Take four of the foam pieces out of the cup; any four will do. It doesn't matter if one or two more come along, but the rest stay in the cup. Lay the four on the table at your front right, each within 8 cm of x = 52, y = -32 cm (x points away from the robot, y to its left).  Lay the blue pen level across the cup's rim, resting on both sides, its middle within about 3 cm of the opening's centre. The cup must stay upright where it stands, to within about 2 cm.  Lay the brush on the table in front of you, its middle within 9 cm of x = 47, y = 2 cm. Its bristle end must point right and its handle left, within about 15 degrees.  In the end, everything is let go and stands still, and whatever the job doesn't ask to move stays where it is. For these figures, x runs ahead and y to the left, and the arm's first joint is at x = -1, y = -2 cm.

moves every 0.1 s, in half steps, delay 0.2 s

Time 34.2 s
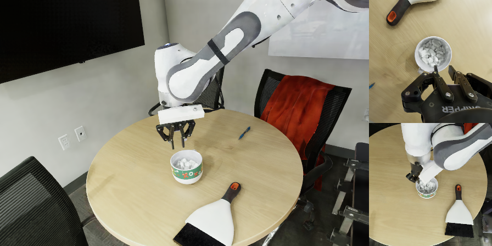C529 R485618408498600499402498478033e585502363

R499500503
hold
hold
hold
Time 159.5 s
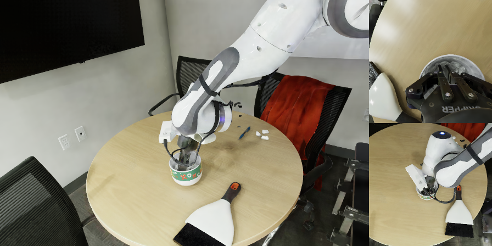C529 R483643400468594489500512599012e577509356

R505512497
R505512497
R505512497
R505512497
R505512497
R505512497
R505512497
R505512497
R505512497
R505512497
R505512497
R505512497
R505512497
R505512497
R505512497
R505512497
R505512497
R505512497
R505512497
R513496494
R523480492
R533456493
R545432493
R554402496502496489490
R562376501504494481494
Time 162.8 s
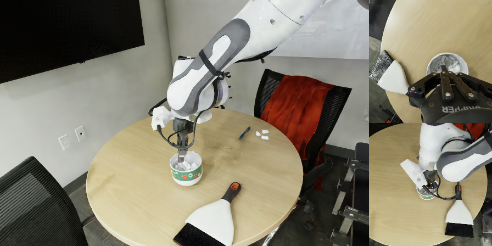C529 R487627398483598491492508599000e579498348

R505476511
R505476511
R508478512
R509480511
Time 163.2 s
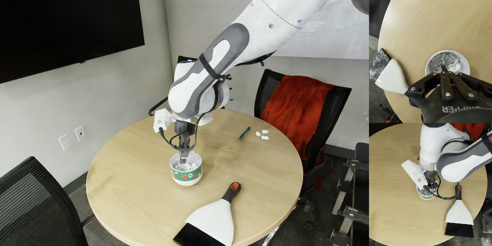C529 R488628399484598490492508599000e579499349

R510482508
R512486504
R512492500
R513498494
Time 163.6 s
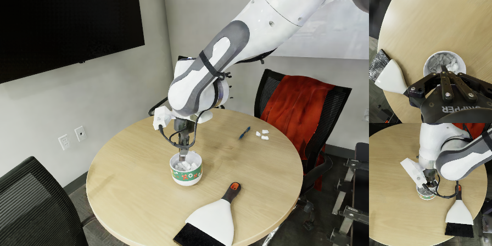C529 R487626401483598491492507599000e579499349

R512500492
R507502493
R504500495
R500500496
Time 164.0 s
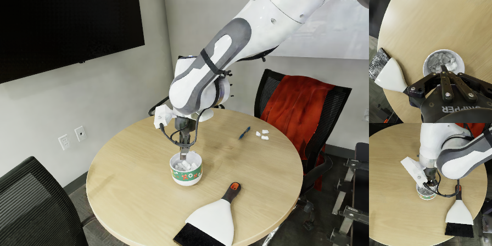C529 R488626401484598492492507599000e580498349

R500500496
R498500497
hold
hold
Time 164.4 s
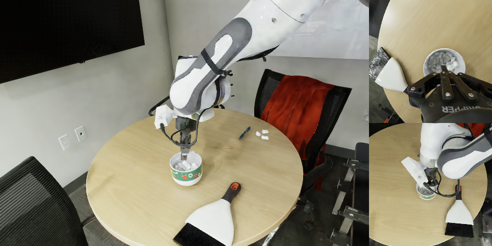C529 R489626400484598492493507599000e580497349

hold
hold
hold
R499518506502508499521
R496532509503514498521
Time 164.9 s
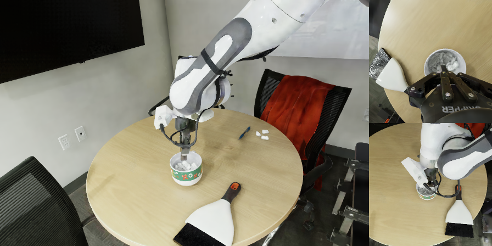C529 R489626400484598492493507599000e580497349

R496542512505516497518
R494540513508512497508
R491542515508510497500
R484540520509510499500
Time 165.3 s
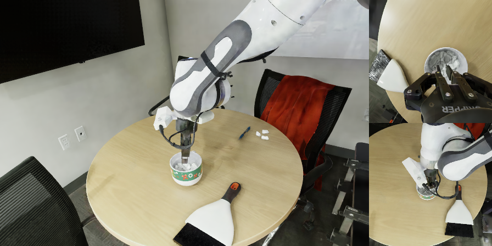C529 R490628400485599492499508600021e579498348

R481538522510510501500
R477536524511510502500
R477536524511510502500
R477536524509508504500
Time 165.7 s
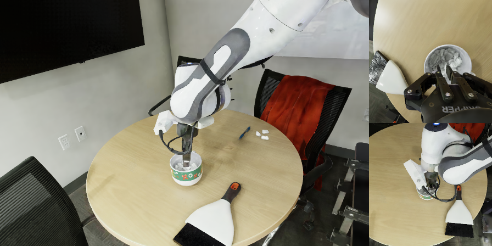C529 R491631400488599493504507600020e578500347

R475536523509508504500
R476530522509506504500
R476524522508504505500
R477520520508502505500
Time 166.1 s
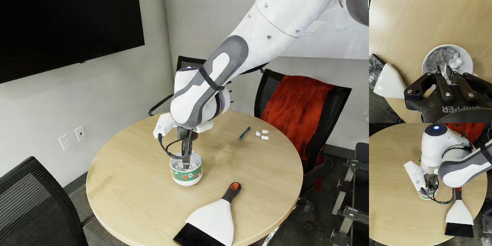C529 R491634400488599495508506600020e577502347

R477516520508500505500
R479516518508500505500
R479516518508500505500
R483516514505500504500
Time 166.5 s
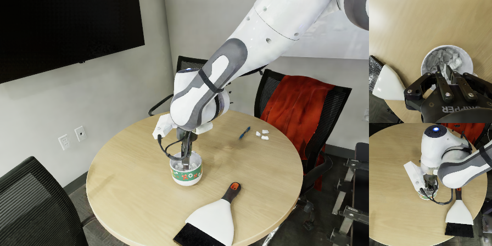C529 R490635401488599496509505599020e576503347

R487514509
R492508505
R497500502
R498496501
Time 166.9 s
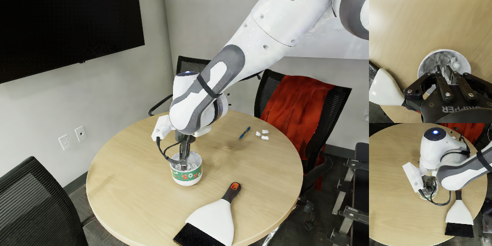C529 R488637403487599499508502600020e575506347

R501494497
R502496496
R504496495
R504496495
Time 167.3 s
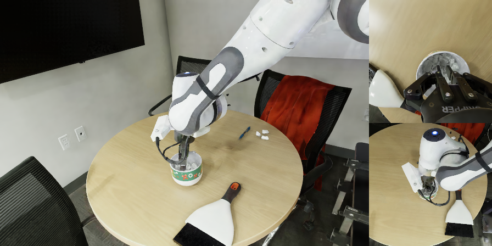C529 R487637403486599500509502600020e575506347

R504496495
R504498495
R504498495
R505498497
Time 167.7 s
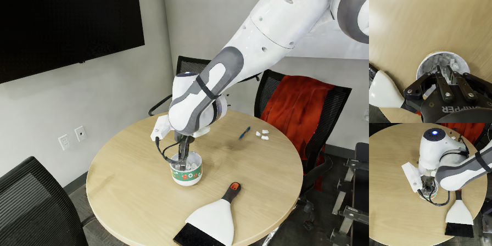C529 R487637403486599499509502600020e575506347

R504506488497488495500
R504514481496478490500
R503522482496478490500
R498526489497484492500
R496528498500490496500
R497532502500492496500
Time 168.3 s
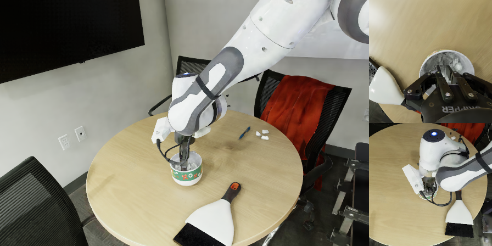C529 R488638401488599497504503600020e575507347

R497532502500492496500
R495532503501492497500
R495530503499494498500
R493530504
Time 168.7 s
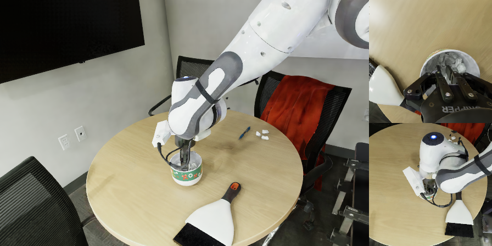C529 R489641400489599497502504600020e574508347

R493528504
R493530504
R493526504
R492524503
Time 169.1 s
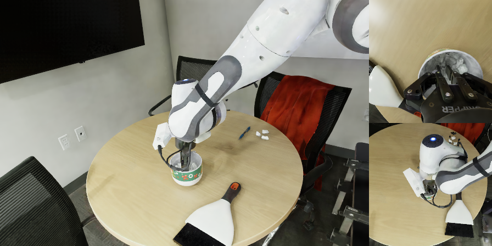C529 R489643400490599497502504600020e574510347

R492520503
R494520502
R494518502
R494518502
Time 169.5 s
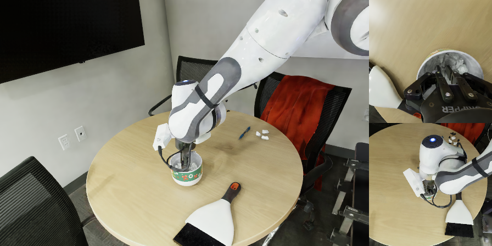C529 R489644401490599497502503600020e573511347

R494518502
R496516500
R497516499
R499516498
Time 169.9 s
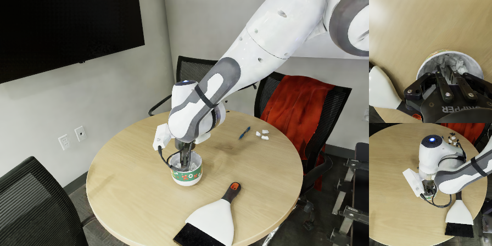C529 R488644401489599496501504600020e574511348

R502516499
R501516497
R501516497
R501516497
R501516497
R501514497
R501514497
R501516497501506497495
R499516498501514497495
R499518498501514497500
R496516498501512497500
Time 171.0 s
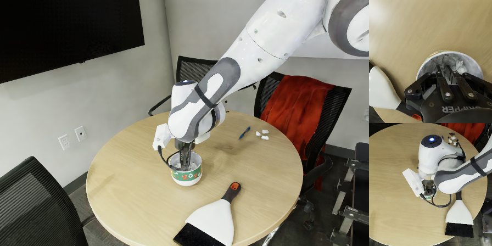C529 R488644401489599496501504600017e574511348

R496514498502492499500
R494514499503474498500
R496514498503476498500
R497514499502484499500
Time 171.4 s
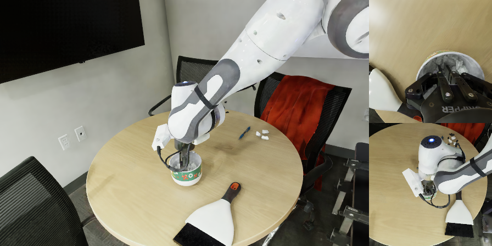C529 R488645401489599496502504600015e573512349

R502514499501500497500
R503514501499512498500
R503514501499512498500
R502514499499510498500
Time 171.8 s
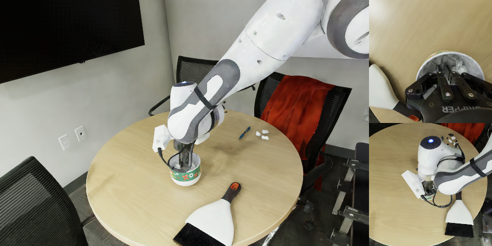C529 R487645401489599496495503600015e573512349

R502514499501508497500
R502514499501506497500
R502514499501506497500
R502514499501506497500
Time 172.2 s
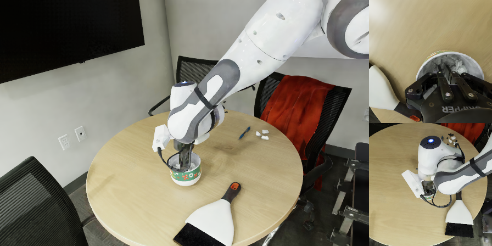C529 R487645401489599496497504600015e573512349

R502514499501506497500
R502514499501506497500
R502514499501506497500
R502514499501506497500
R502514499501506497500
R502514499501506497500
R502514499501506497500
R502516496501506497500
R502518496501506497500
R502518496
R502520496
R502520496501506497494
R502520496501506497494
R502518496501504497495
R501516497
R501516497
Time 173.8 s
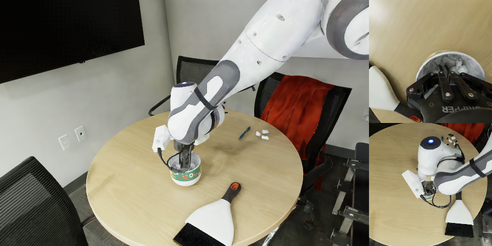C529 R487645401489599496498504600009e573513349

R502514496
R502514496
R502514496
R502514496
R502514496
R502514496501504497491
R502514496501504497491
R502514496501504497492
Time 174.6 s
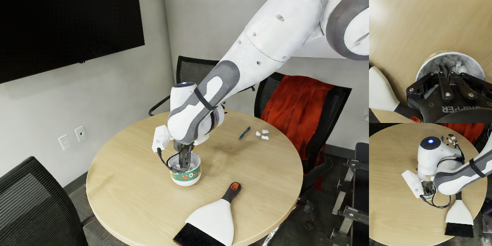C529 R487645401489599496498504600008e573513349

R502514496
R502514496
R502514496
R502514496
R502514496
R502514496
R502514496
R502514496
R502514496
R502514496
R502514496
R502514496
R502514496
R502514496
R502514496
R502514496
R502514496
R502514496
R502514496
R505508497
R505502497
R508496497
R510490496
R512484497
R517478496
R521470496
R526464495
R530448495
R532432494
R532404494502498496492
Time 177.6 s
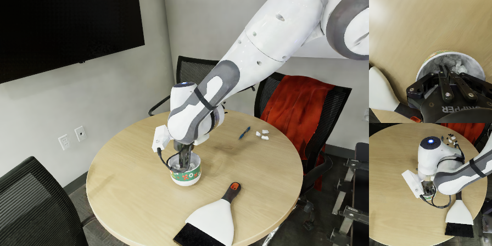C529 R487645401489599496498504600008e573512349

R533380496501494494492
R533368496503478486492
R534364497506466480492
R532368501508456476492
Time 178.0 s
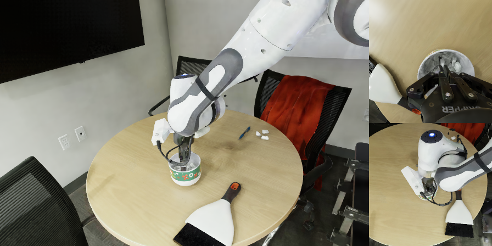C529 R487637402489599497497503600008e575507348

R527374504510452475492
R522408505507464481492
R519438504504478488492
R521464503502490492492
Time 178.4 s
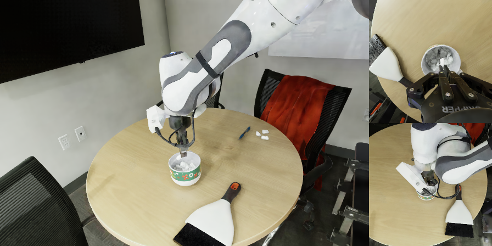C529 R489621402499600499477500597008e578499346

R521476503502494492492
R519478504501496494492
R517476504501498494492
R513478501
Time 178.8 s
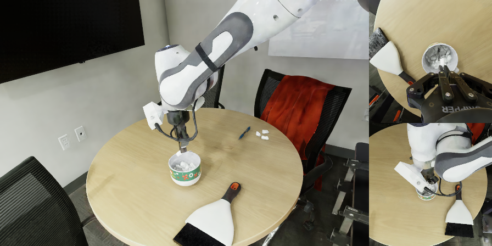C529 R489618402502600500471500596008e578498345

R509480499
R505486497
R504492495
R505500497
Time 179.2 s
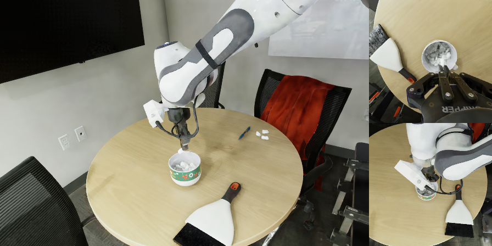C529 R491615403504600501471500596008e579497344

R506504498
R506504498
R503504498
R500500500
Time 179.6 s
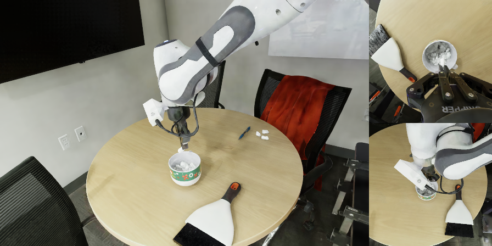C529 R491615403504600501471501596008e579496344

hold
hold
hold
hold
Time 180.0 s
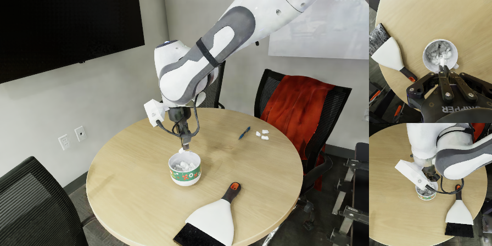C529 R492615402504600500471501596008e579496344

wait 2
R522502517501494502492
R546502535501488502492
R567500550501484502492
R580500558498482501492
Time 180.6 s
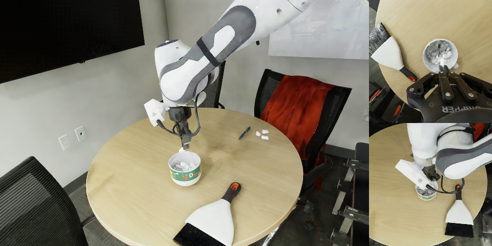C529 R493615403504600501470501595008e580496344

R584498560498482501492
R583498559499482503492
R581502555499484503492
R581506553499484503492
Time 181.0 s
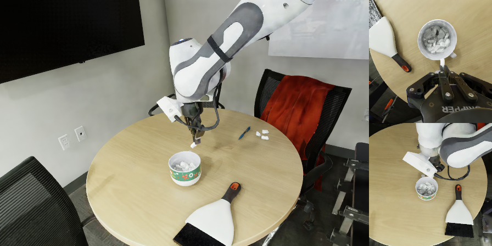C529 R504616412505600501462501592008e583492347

R580510551499484503492
R578512552499486503492
R578514552499488503492
R577516553499488503492
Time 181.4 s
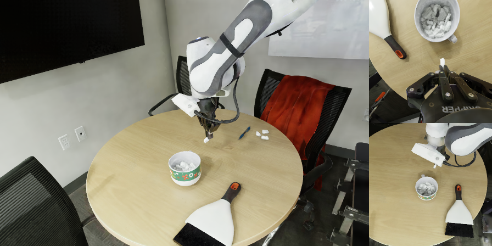C529 R516617420505600501455501589008e587488350

R575516554499488503492
R575516554499488503492
R572516554500488504492
R572516554500490504492
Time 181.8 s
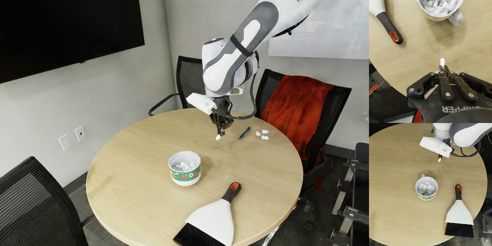C529 R529620427505600501450501587007e590487354

R572516554500490504492
R569516553499490506492
R568518554499488506492
R568518554499488506492
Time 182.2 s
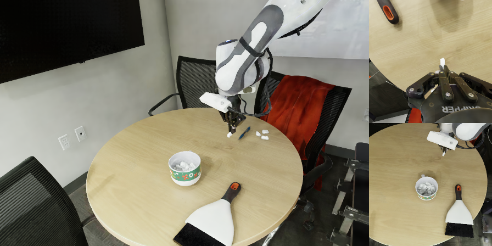C529 R541623435506600502446501584007e593486358

R566518555499490506492
R566518555499490506492
R566520555499490506492
R564522556499490506492
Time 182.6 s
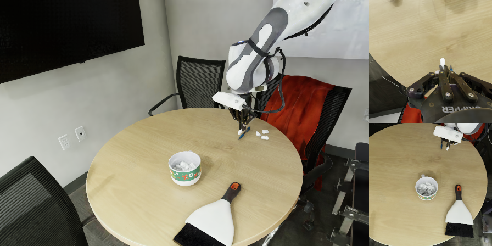C529 R554626443506600502441501581007e597486363

R563530557499490506492
R562538560499490506492
R559544559500492504492
R547560551500494504492
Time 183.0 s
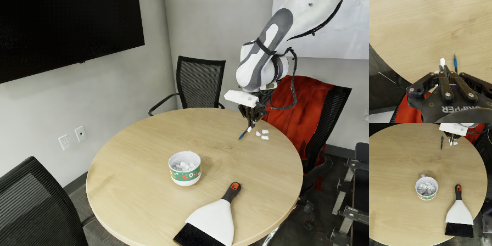C529 R565628450505600502437502577007e600486368

R530568543500494504492
R513570535500496504492
R498556530
R489550528
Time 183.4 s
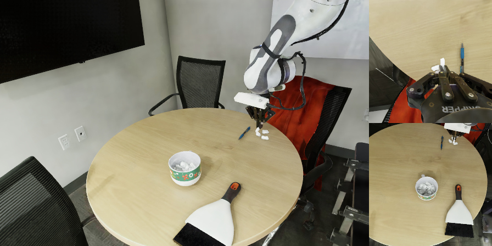C529 R575634455505600502434502575007e603489374

R484546527502500506492
R484544527502502506492
R486542526500502507492
R487540525499502506492
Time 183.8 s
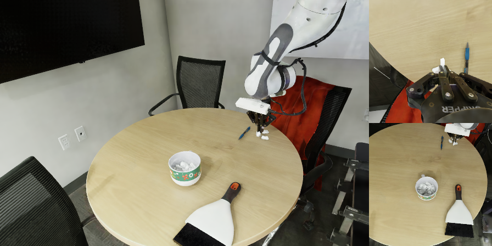C529 R576639455506600502433502574007e602493376

R488538526
R488536526
R486534526502502506492
R486530523502502506492
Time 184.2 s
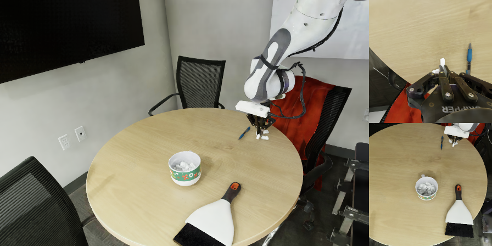C529 R576643455506600502433503574007e601495377

R486526523502502506492
R486522523502502506492
R486520523502502506492
R488520522499502506528
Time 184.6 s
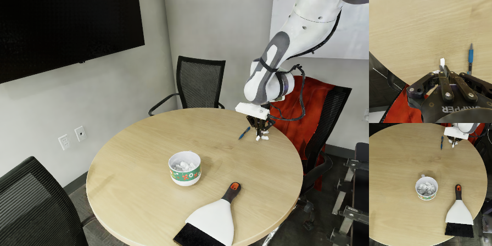C529 R576645456506600502433502574007e601496378

R488520522499502506528
R491518520500502504528
R495514515499502503518
R495508508500500500508
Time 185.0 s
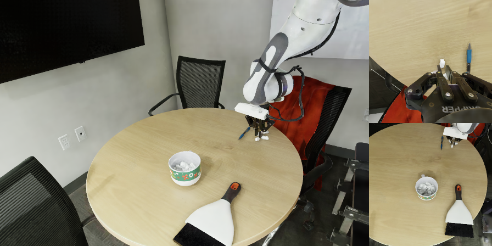C529 R575646457504600502433501574022e601498379

R497502502
R496498498
R500494496
R501494494
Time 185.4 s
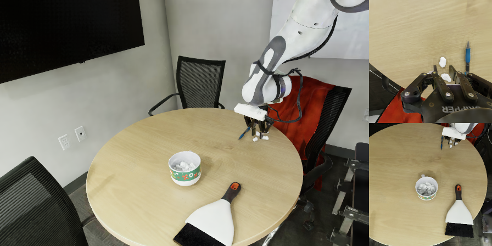C529 R574648459503600502433500575036e601500381

R504494495
R504494495
R504494495
R504496495
R504496495
R504496495
R504496495
R504496495
R505496497
R504496495
R504496495
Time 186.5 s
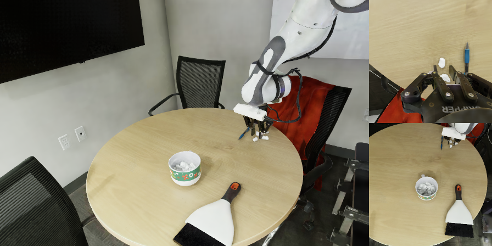C529 R574648459503600503433500574036e601500380

R502496496
R501498497
hold
hold
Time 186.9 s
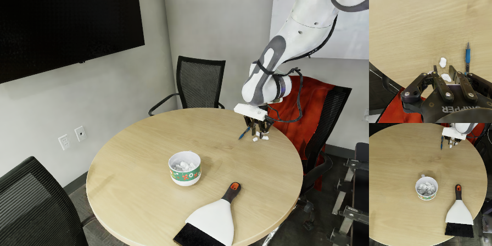C529 R574647459504600502433501574036e601500380

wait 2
R499460506
R496418509500498500500
R486410533499492503518
R477418550498486504518
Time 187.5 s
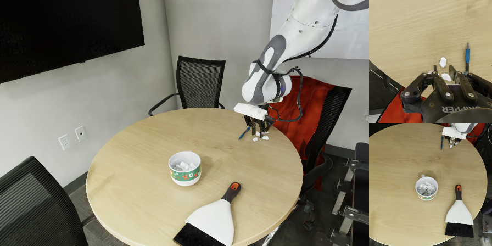C529 R574646459504600502433501574036e601499380

R476442558498482504515
R481472552497484502505
R484500553497484502500
R483516551498484501500
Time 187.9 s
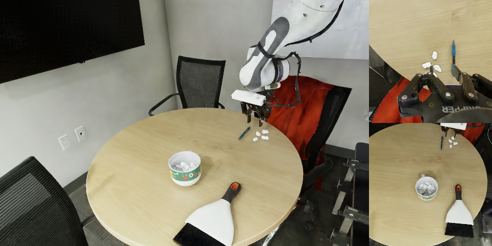C529 R571633464502600501430501571054e603493378

R480526553499486503500
R478532552499486503500
R478532547499488503500
R480530543499490503500
